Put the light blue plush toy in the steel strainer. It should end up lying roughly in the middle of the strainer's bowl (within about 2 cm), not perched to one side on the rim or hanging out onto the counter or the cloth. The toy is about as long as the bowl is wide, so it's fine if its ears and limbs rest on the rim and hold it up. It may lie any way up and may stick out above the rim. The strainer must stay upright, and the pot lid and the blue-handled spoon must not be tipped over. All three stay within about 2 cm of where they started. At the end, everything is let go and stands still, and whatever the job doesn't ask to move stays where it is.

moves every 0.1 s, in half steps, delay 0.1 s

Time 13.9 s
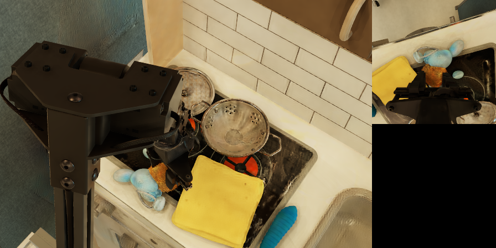C559 R490669332500600501440499580031

R498502500500500500471
R498502500498500500471
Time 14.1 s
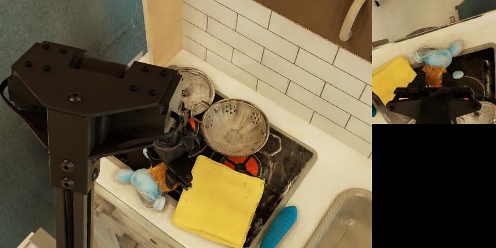C559 R490669331500600501440499580031

R500480500
R502458500
R507440503
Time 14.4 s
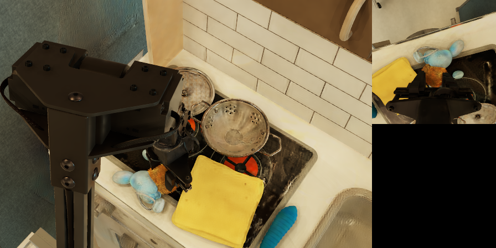C559 R490668331499600499440501580030

R514424512
R518442513
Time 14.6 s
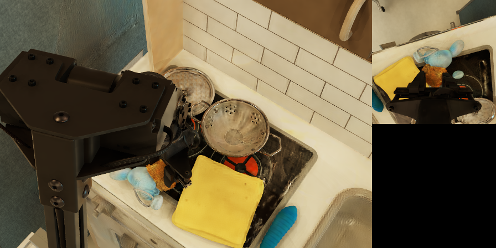C559 R490662330498600497440502580030

R521460515
R513482506
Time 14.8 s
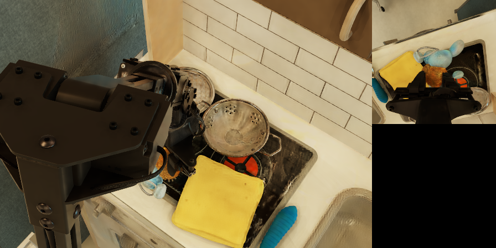C559 R491658331498600498441500581030

R509490503
R504494501
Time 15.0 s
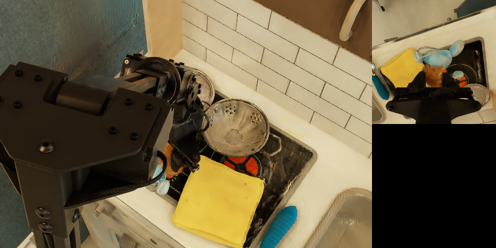C559 R493656332498600498441500581030

R502494502
R504494501
R502496502
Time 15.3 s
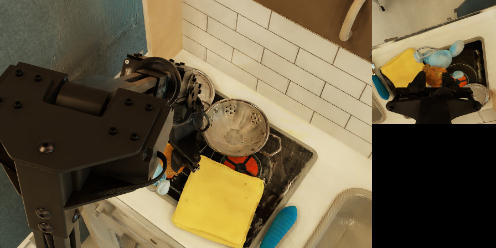C559 R493656332498600498441500581030

R502498502
hold
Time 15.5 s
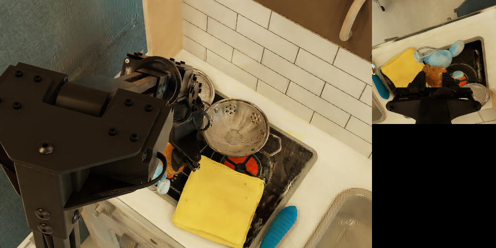C559 R493656332498600498441500581030

hold
hold
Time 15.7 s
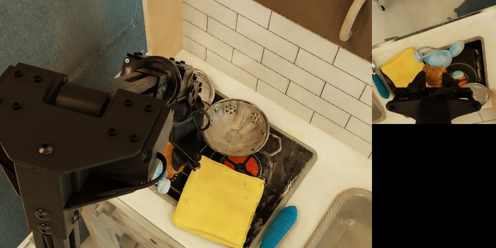C559 R493656332498600499441500581030

R524496512
R549490527
R580490544
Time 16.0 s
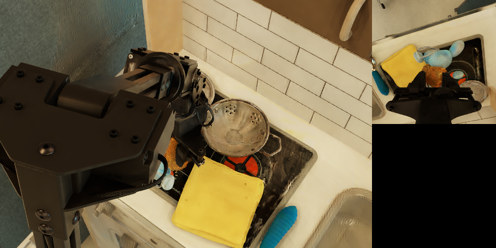C559 R496654334499600500440500580030

R599496549
R599510547
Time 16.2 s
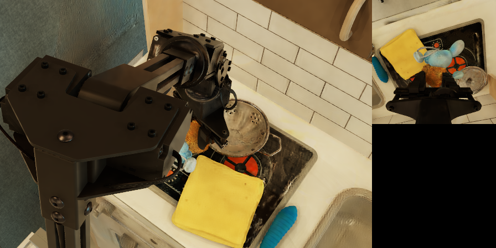C559 R504652340499600501439499579030

R589520539
R560536523
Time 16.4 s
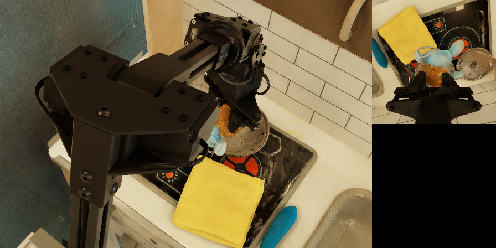C559 R513652345500600501440499580030

R539548514
R515544504
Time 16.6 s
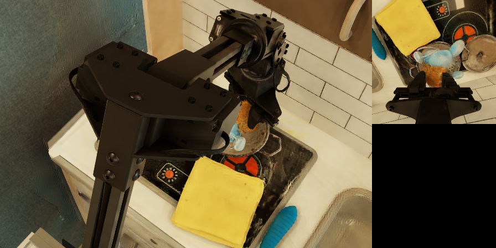C559 R518654347500600501440499580030

R504534501
R500520502
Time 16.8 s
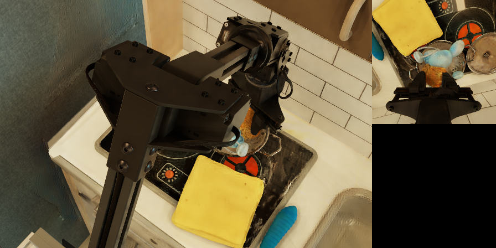C559 R519658347498600499441500581030

R500510502
R500506502
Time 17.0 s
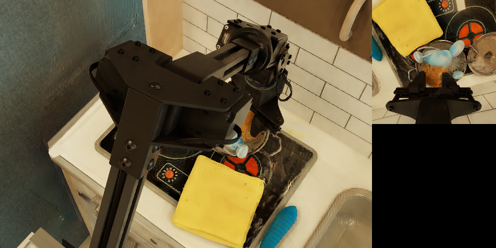C559 R520660347498600499441500581030

R500506502
R500504502
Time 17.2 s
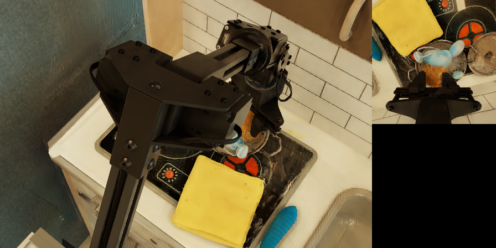C559 R520660347499600499441500581030

hold
R500502500500500500521
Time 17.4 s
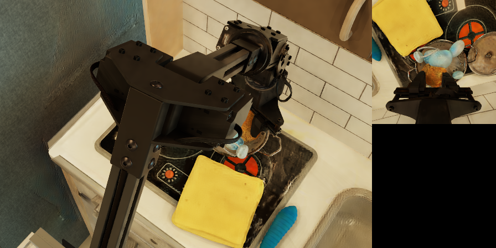C559 R520661347499600499441500581030

R500502500500500500521
R502500500500500500517
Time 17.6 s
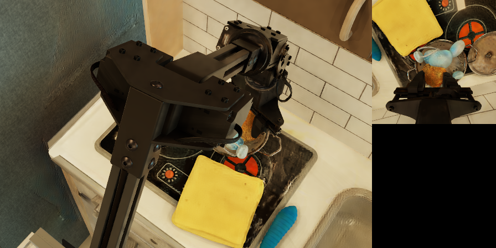C559 R520661347499600499441500581033

hold
hold
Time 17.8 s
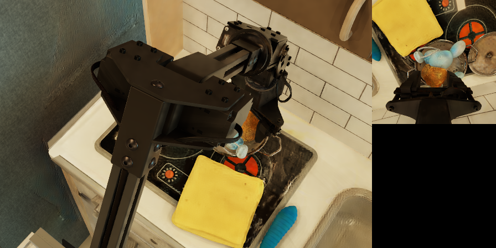C559 R520661347499600499441500580050

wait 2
R500476498
R498454498
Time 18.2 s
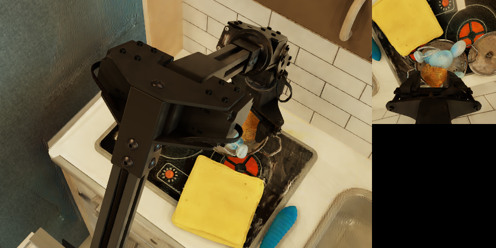C559 R520661347499600499441500580050

R482444489
R471436480
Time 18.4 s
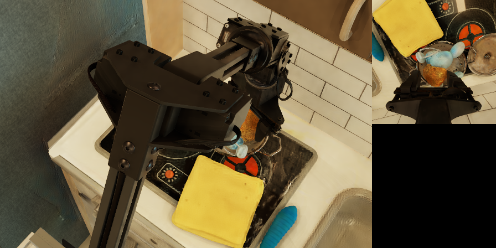C559 R519657347498600499441500580050

R466452477
R464472477
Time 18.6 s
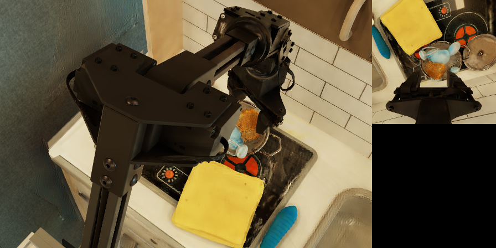C559 R519652346499600501441499581050

R474488486
R483494497
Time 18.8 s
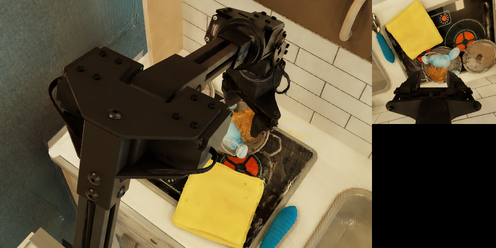C559 R516649343499600500442499581050

R490498500
R492498499
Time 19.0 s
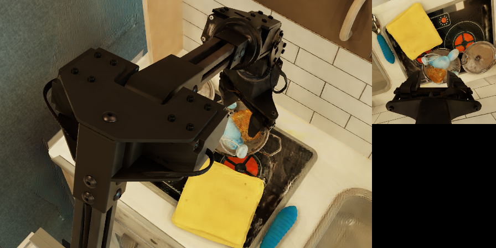C559 R516649343499600500441499581050

R490500500
R492500499
R496500499
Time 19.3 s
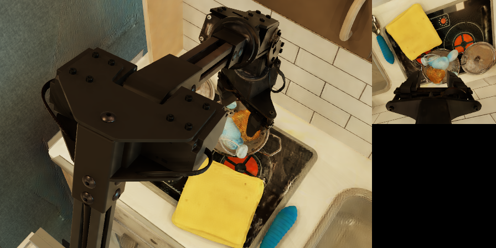C559 R515649343499600500441499581050

hold
hold
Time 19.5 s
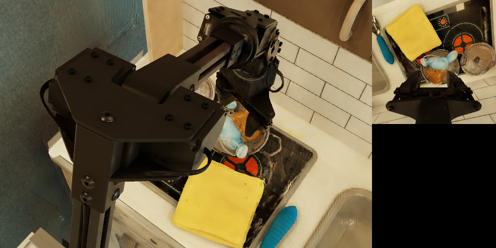C559 R515649343499600500441499581050

hold
hold
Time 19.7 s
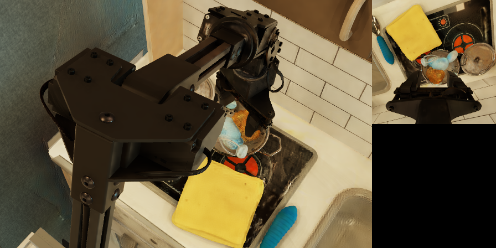C559 R515649343499600500441500581050

hold
hold
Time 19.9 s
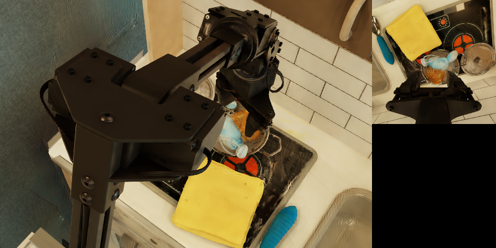C559 R515649343499600500441500581050

hold
hold
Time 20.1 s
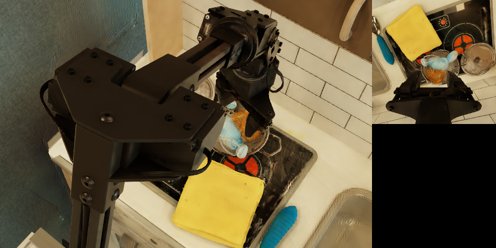C559 R515649343499600500441500581050

hold
hold
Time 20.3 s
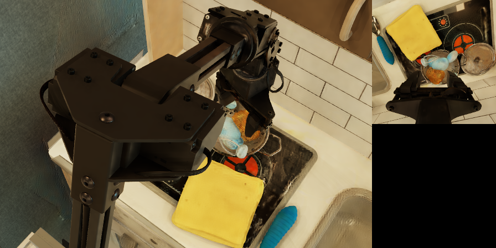C559 R515649343499600500441500581050

hold
hold
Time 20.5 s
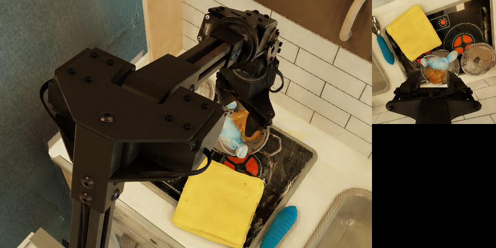C559 R515649343499600500441500581050

done
